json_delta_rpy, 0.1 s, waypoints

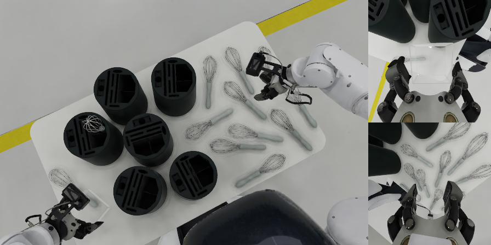R 415 -328 218, 21 42 -89, 61 -76 -21, 68. L 300 314 236, 20 -50 -84, -90 -43 4, 106. Camera 225 34 1227, 19 -9 -98, -42 -91 0

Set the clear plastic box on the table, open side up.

{"right": {"position": {"x": -15.3, "y": -14.5, "z": -16.3}, "rotation": {"roll": -4.6, "pitch": 4.6, "yaw": -3.1}}, "left": {"position": {"x": -29.9, "y": 20.6, "z": -43.6}, "rotation": {"roll": 0.2, "pitch": 0.5, "yaw": -0.1}, "grip": 0.64}}
